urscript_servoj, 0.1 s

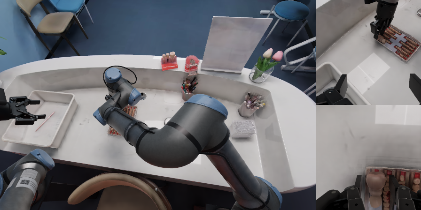R joints -33 -137 -70 -52 97 57, 522 147 30, 0 22 -98, 0 -98 -22, 41. L joints -41 -40 -135 -99 45 96, 340 382 274, 50 -50 -71, -71 -71 -1, 88. Camera 89 -236 869, 48 14 -86, 15 -99 -7
servoj([-0.5736, -2.3945, -1.2260, -0.9011, 1.6927, 0.9972]) # right
rq_move(135) # right
servoj([-0.7104, -0.6960, -2.3623, -1.7250, 0.7886, 1.6675]) # left
rq_move(0) # left

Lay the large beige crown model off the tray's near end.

servoj([-0.5728, -2.3984, -1.2278, -0.8965, 1.6922, 0.9985]) # right
rq_move(133) # right
rq_move(1) # left
